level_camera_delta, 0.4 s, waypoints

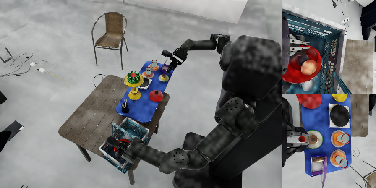R 222 957 1087, -34 92 17, 44 -1 90, 20. L -159 1113 441, -41 89 21, 45 -1 89, 7. Camera 1192, 0 75 66, 100 0 0

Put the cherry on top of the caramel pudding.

R500500500500500500480 L502507500500500500493
